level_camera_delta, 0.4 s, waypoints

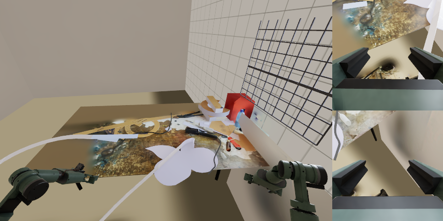R 475 696 440, 26 89 39, 84 -1 -54, 75. L -398 680 486, 20 79 58, 94 1 -33, 75. Base. Head 0 30. Camera 839, 0 50 87, 100 0 0

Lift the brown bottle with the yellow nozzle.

R500500500500500500500 L500500500 B517490508
